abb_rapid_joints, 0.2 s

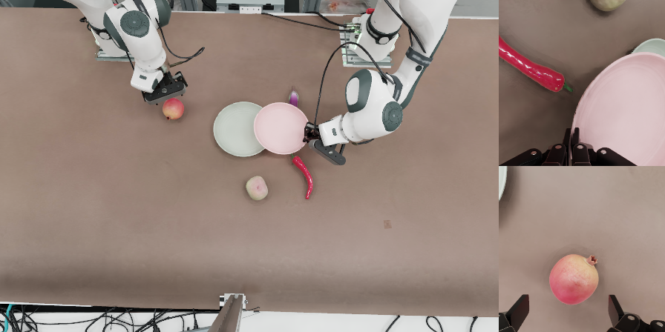R joints 35 -5 5 -153 0 147 16, 313 -259 111, -1 -1 -100, 42 -91 0, 89. L joints -5 19 -19 -127 -34 138 26, 455 226 93, -19 -43 -88, -35 -81 47, 5. Camera 873 32 1037, -32 0 -95, -2 100 0
T_ROB_R: MoveAbsJ [35.1,-5.3,5.3,-152.8,-0.4,147.0,15.5], vmax, fine, tool0;
T_ROB_R: g_MoveTo 88.9;
T_ROB_L: MoveAbsJ [-5.2,19.0,-18.6,-127.1,-33.7,137.8,26.2], vmax, fine, tool0;
T_ROB_L: g_MoveTo 5.4;

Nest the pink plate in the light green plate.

T_ROB_R: MoveAbsJ [35.6,-7.0,5.0,-154.1,-0.3,147.1,15.6], vmax, fine, tool0;
T_ROB_R: g_MoveTo 88.7;
T_ROB_L: MoveAbsJ [-11.7,23.6,-20.0,-120.6,-29.5,138.5,19.4], vmax, fine, tool0;
T_ROB_L: g_MoveTo 0.2;
